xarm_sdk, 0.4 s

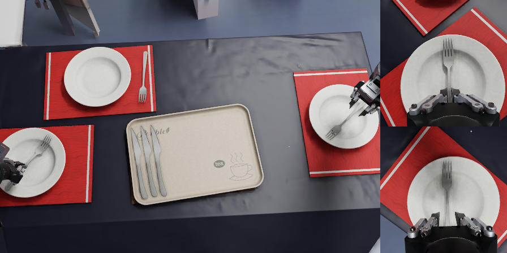R 526 -503 81, -2 3 -100, 81 59 0, 31. L 484 471 49, 34 -12 -93, -64 -76 -14, 8. Camera 103 38 1225, 35 -4 -93, -12 -99 0
right.set_servo_cartesian([525.6, -503.1, 81.4, 179.9, -1.7, 126.2])
right.set_gripper_position(297)
left.set_servo_cartesian([483.9, 471.1, 48.9, -171.6, -19.8, -42.7])
left.set_gripper_position(74)

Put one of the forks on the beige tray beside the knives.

right.set_servo_cartesian([525.5, -503.1, 81.4, 179.9, -1.7, 126.1])
right.set_gripper_position(303)
left.set_servo_cartesian([481.9, 426.6, 89.5, -170.9, -26.7, -38.0])
left.set_gripper_position(0)
